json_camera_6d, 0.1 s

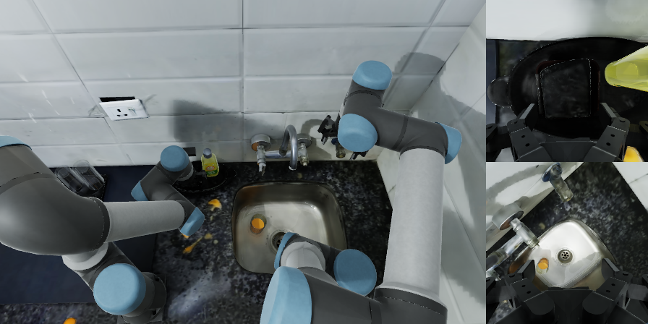R 284 -39 878, 2 51 86, 79 52 -33, 85. L -203 71 1122, -2 29 96, 100 -7 4, 76. Camera 1042, 0 -52 -86
{"right": {"position": [0.284, -0.039, 0.878], "rotation": [0.610, -0.687, 0.395, 0.792, 0.516, -0.326], "gripper": 0.085}, "left": {"position": [-0.203, 0.071, 1.122], "rotation": [-0.084, -0.954, 0.289, 0.996, -0.074, 0.043], "gripper": 0.076}}

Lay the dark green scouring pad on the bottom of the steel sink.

{"right": {"position": [0.284, -0.039, 0.878], "rotation": [0.610, -0.687, 0.395, 0.792, 0.516, -0.326], "gripper": 0.085}, "left": {"position": [-0.205, 0.075, 1.132], "rotation": [-0.084, -0.953, 0.291, 0.996, -0.074, 0.044], "gripper": 0.076}}
